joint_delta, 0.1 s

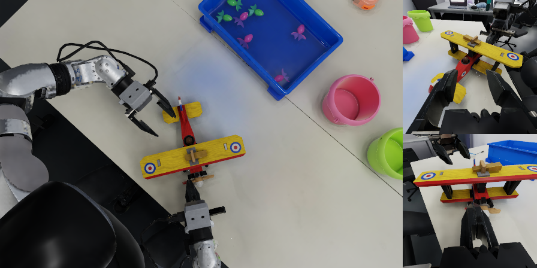R joints 15 -43 25 -22 17 -5 20, 172 -56 67, 54 77 -34, 81 -58 -2, 0. L joints -45 62 -69 17 -52 -30 -56, 234 76 96, -3 -94 -34, -100 2 1, 49. Camera 192 -68 905, 10 8 -99, 65 -76 0

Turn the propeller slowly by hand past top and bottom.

R500518515539479468501500 L500500500500500500500501
